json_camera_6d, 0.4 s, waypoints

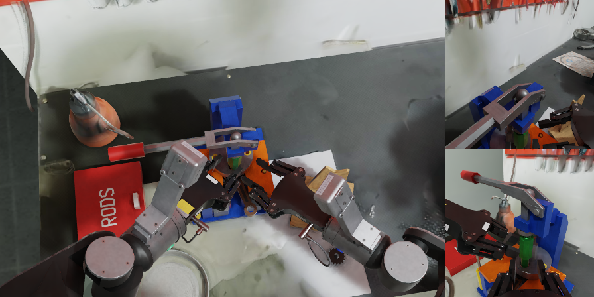R 56 41 811, -79 -49 37, 60 -74 29, 30. L 4 32 805, 55 -48 68, 79 56 -24, 31. Camera 918, 0 -36 -93
{"right": {"position": [0.056, 0.041, 0.811], "rotation": [-0.135, -0.453, -0.881, 0.604, -0.743, 0.289], "gripper": 0.030}, "left": {"position": [0.004, 0.032, 0.805], "rotation": [0.269, -0.674, -0.688, 0.788, 0.564, -0.245], "gripper": 0.031}}

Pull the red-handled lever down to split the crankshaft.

{"right": {"position": [0.055, 0.042, 0.812], "rotation": [-0.137, -0.454, -0.880, 0.605, -0.742, 0.288], "gripper": 0.030}, "left": {"position": [-0.047, 0.043, 0.732], "rotation": [0.410, -0.659, -0.631, 0.679, 0.682, -0.271], "gripper": 0.029}}
